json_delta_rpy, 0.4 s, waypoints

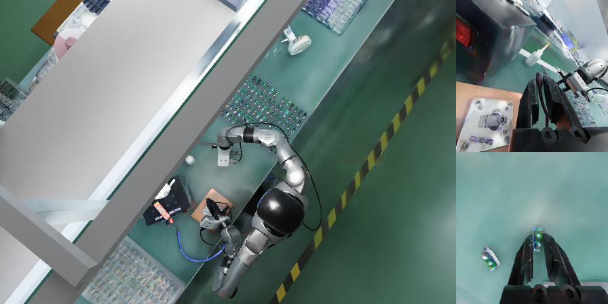R 292 -62 14, -25 35 -90, 83 55 -2, 12. L 231 124 124, 90 -32 -29, -7 -77 64, 8. Camera 164 82 1460, 9 -12 -99, -80 -60 0

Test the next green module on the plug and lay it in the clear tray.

{"right": {"position": {"x": 3.4, "y": 9.6, "z": 35.4}, "rotation": {"roll": 4.1, "pitch": 8.2, "yaw": -12.4}, "grip": 0.00}, "left": {"position": {"x": 2.3, "y": -7.3, "z": 2.1}, "rotation": {"roll": 0.1, "pitch": -0.3, "yaw": 1.2}, "grip": 0.00}}
